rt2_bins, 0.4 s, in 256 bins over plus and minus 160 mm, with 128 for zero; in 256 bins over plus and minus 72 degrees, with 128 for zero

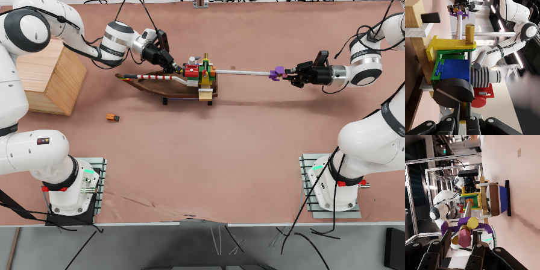R 388 -357 164, 6 100 0, -16 1 -99, 33. L 410 97 177, -62 -79 3, 3 1 100, 12. Camera -225 8 1027, 37 -1 -93, -2 -100 0

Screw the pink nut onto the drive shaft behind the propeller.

0 128 128 128 128 128 127 159 128 128 128 128 128 128 255
